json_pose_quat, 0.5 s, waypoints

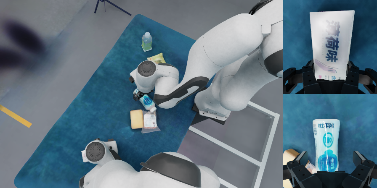R 347 -97 96, 0 0 -100, -42 -91 0, 85. L 424 297 39, 14 12 -98, -65 76 0, 51. Camera 241 163 989, 13 -27 -95, -89 -45 0
{"right": {"position": [0.347, -0.097, 0.096], "rotation": [0.001, 0.977, -0.215, 0.000], "gripper": 0.085}, "left": {"position": [0.424, 0.297, 0.039], "rotation": [0.089, -0.343, 0.935, 0.033], "gripper": 0.051}}

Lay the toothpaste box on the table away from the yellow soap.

{"right": {"position": [0.342, -0.087, 0.087], "rotation": [0.001, 0.977, -0.215, 0.001]}, "left": {"position": [0.426, 0.297, 0.032], "rotation": [0.091, -0.342, 0.935, 0.033], "gripper": 0.011}}
